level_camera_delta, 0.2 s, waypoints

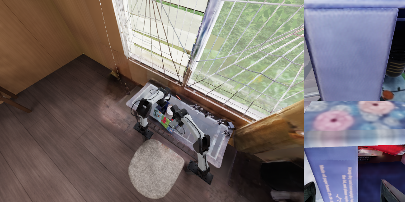R 251 1016 398, 16 98 15, -67 -1 74, 66. L 95 1038 581, 0 100 1, 66 0 -75, 32. Camera 1156, 0 85 52, 100 0 0

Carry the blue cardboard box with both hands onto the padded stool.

R504510500498500500492 L500500500500500500468
